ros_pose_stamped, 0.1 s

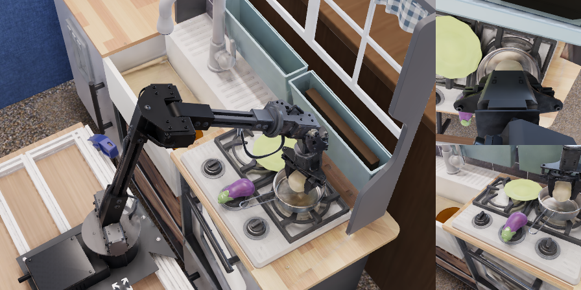R 346 -79 66, 2 -2 -100, 21 -98 2, 37. Camera -148 -586 1102, 31 51 -80, 85 -53 0
pose: {position: {x: 0.3464, y: -0.0795, z: 0.0657}, orientation: {x: 0.994, y: 0.106, z: 0.010, w: 0.010}}
gripper: {position: 0.0372}

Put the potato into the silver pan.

pose: {position: {x: 0.3430, y: -0.0800, z: 0.0474}, orientation: {x: 0.995, y: 0.104, z: 0.006, w: 0.006}}
gripper: {position: 0.0301}
